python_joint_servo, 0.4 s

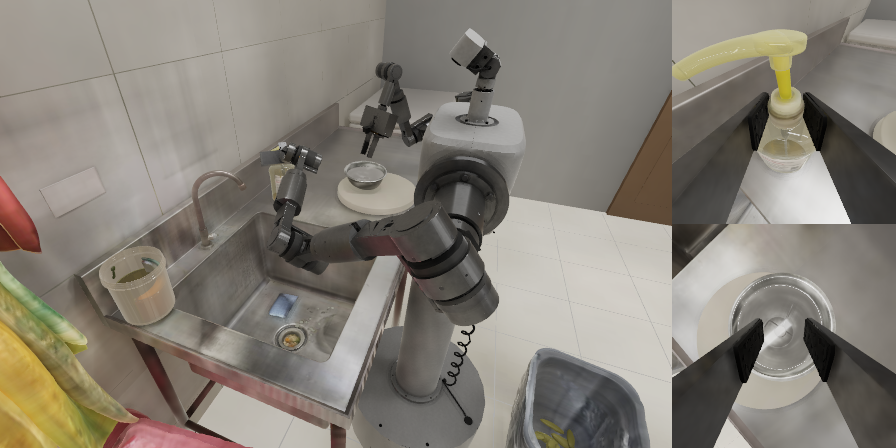R joints 157 -42 -96 -104 93 136 -2, 381 -444 518, 20 32 -93, 77 -63 -5, 38. L joints -141 -112 157 -68 -15 47 -28, 647 -221 531, 53 -71 -46, -81 -59 -1, 32. Camera 9 804 1052, 31 -76 -56, -93 -38 0
right.servo_j([2.734, -0.741, -1.682, -1.817, 1.628, 2.366, -0.038])
right.gripper.move(0.038)
left.servo_j([-2.465, -1.946, 2.735, -1.187, -0.254, 0.818, -0.481])
left.gripper.move(0.032)

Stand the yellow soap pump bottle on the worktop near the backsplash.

left.servo_j([-2.475, -1.956, 2.731, -1.144, -0.280, 0.766, -0.460])
left.gripper.move(0.000)
